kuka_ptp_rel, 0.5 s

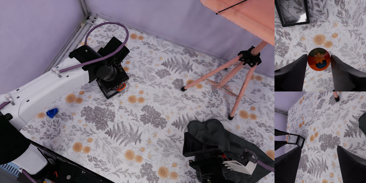R joints 31 53 30 2 14 55, 291 -135 196, 91 29 -31, -3 -69 -72, 68. L joints -23 106 90 -59 -11 -73, 391 187 131, 35 9 -93, 80 -55 25, 42. Camera 152 1 760, 35 16 -92, 41 -91 0

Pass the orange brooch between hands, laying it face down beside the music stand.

R: PTP_REL {A1 7.24, A2 25.87, A3 -0.37, A4 36.17, A5 1.24, A6 10.71}
R: GRIP(59.7)
L: PTP_REL {A1 4.13, A2 1.80, A3 0.88, A4 -2.04, A5 31.11, A6 -9.06}
L: GRIP(31.7)
